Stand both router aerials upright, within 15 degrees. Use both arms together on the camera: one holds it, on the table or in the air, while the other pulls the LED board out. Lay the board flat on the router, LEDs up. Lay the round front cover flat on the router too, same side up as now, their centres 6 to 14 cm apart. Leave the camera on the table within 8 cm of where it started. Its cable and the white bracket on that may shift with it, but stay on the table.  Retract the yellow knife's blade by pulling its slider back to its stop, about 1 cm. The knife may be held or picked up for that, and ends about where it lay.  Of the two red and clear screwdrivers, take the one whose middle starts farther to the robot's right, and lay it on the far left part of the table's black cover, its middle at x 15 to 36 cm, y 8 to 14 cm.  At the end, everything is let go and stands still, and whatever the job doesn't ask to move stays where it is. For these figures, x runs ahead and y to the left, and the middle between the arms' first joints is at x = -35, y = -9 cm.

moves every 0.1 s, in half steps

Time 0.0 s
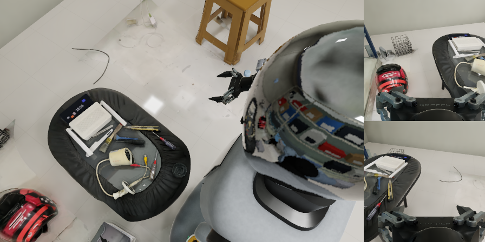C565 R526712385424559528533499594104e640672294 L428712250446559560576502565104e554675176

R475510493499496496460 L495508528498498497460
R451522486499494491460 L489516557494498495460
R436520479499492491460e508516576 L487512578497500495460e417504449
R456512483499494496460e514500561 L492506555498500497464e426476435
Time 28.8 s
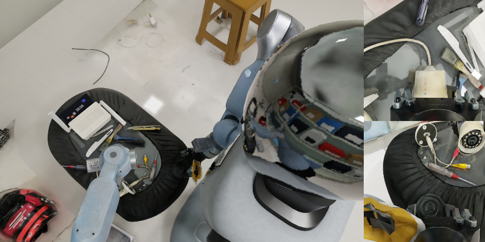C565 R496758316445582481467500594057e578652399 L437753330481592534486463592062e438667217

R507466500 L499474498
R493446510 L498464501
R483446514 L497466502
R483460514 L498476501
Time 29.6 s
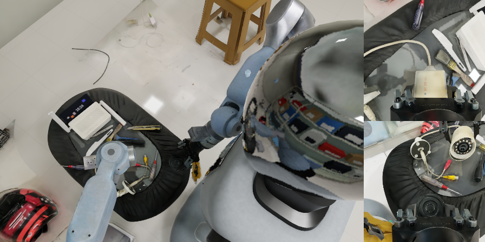C565 R492744321446582481467500594057e583643401 L437746330481592534486464592062e436664216

R490484510 L497490500
R491488509 L497490500
R493490507 L497492500
R493490507 L498492501e505506497
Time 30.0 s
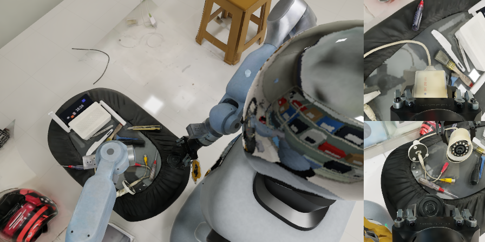C565 R491742322446582481467500594057e583642401 L437745329481592534486464592062e436664216

R495490506 L500492500e505506497
R493490507 L503494500
R496492505 L501496502
R498496504 L501496502
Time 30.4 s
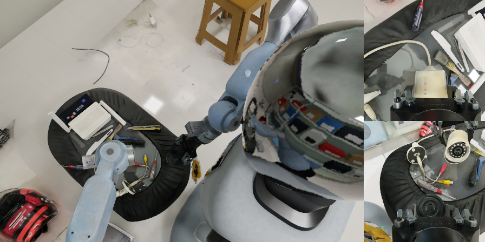C565 R490741323446582481467500594057e584641402 L437744329481592534486463592062e436665216

hold
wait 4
R479496522
R461492545500502497490
R448490564
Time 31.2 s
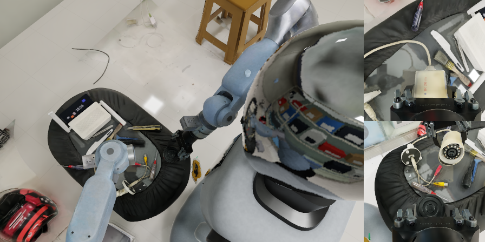C565 R487740327447583481467501594057e583639402 L437744330481592534486463592062e436665216

R461494545
R464496546
R460494551500502497490
R448490564
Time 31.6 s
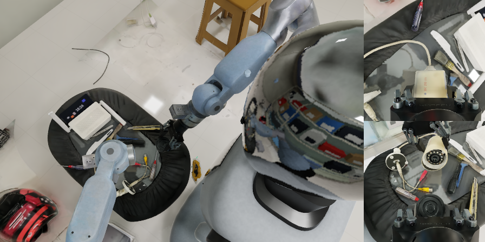C565 R478738338448583481468501595057e582636403 L437744330481592534486463592062e436665216

R460492544
R461496542503502498490
R454496543e465484506
R441490555503504500490e462480505
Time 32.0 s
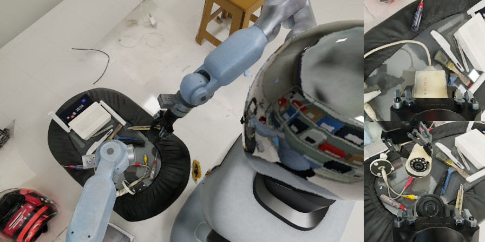C565 R469737346449584483469501595057e577633403 L437744330481592534486463592062e436665216

R462496540
R460500534
R447500533500500497490
R434496545503502498490e444484501
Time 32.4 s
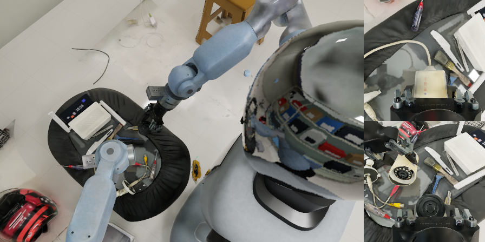C565 R462737352450585483470501595057e572632404 L437744330481592534486463592062e436665216

R458496530e460478502
R457500523
R444506521500502497490
R429502528
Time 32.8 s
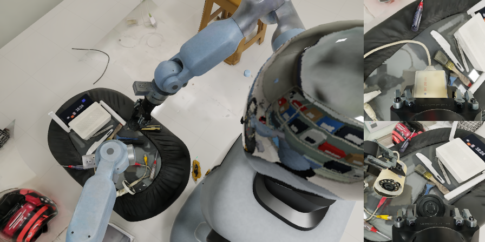C565 R450736358450585485471500596057e561629403 L437744330481592534486463592062e436665216

R455500523
R454504515502502499490e450482492
R440508509e429480487
R423502516503502500490
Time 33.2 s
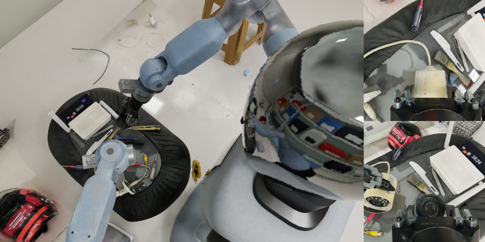C565 R438737360451586485472500596057e549627401 L437744330481592534486463592062e436665216

R451504518
R451506511502502499490
R439510507e431490476
R424508508500502497490e421488468
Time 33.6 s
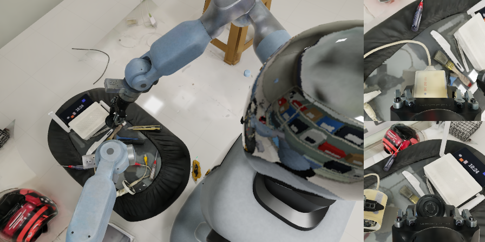C565 R427738361452586486473501596057e538627397 L437744330481592534486463592062e436665216

R446504517
R447506516
R438512510502502499490
R426512506e428502458
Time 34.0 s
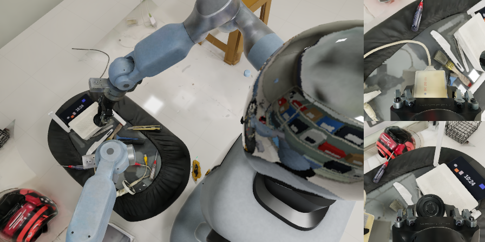C565 R415739362453587486474501596057e527628392 L437744330481592534486463592062e436665216

R450508509502502499490e447490467
R450514513
R446524507
R446528500
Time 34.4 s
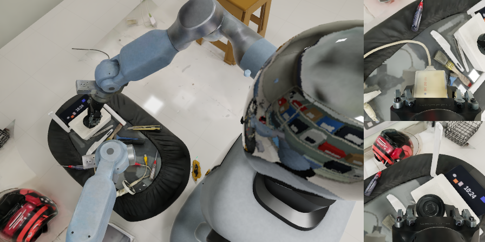C565 R404742362453587487474500597057e517629384 L437744330481592534486463592062e436665216

R455524505502502499490
R473514507
R482516506
R484520502
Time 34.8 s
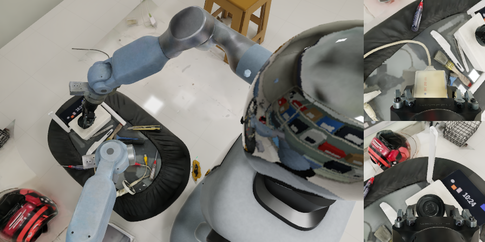C565 R398745363453588488475500597057e512633379 L437744330481592534486463592062e436665216

R485522496
R487518499
R488514501
R490512500
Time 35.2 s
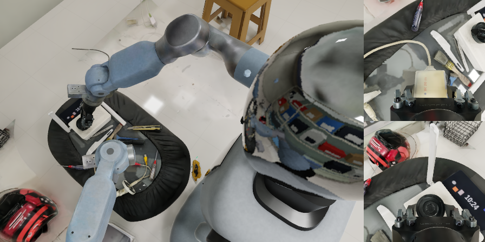C565 R396748363453588488475500597057e509636376 L437744330481592534486463592062e436665216

R490510497
R492510499
R490512497
R494510499
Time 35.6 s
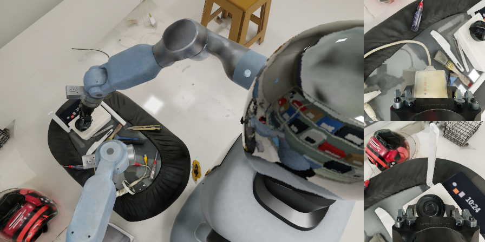C565 R394750362453588488475500597057e508637374 L437744330481592534486463592062e436665216

R497506500500500500520
R497502500501500502520
R498502497501500502515
R501502494500500500505e494494495
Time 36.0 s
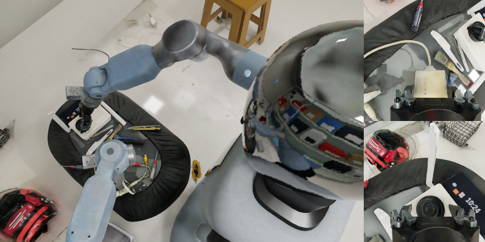C565 R394750362453587488476500597076e507638374 L437744330481592534486463592062e436665216

Re494494495
hold
hold
hold
